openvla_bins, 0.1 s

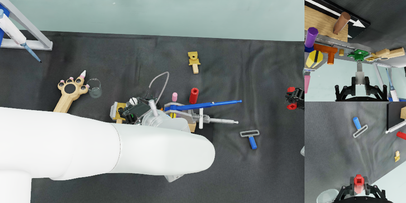R 347 5 925, -30 9 95, -85 -47 -23, 20. L -41 7 909, -33 -27 90, -88 42 -20, 19. Camera 955, 0 -45 -89

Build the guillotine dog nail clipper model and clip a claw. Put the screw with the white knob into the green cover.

128 128 128 128 128 128 22 128 128 129 128 128 128 53
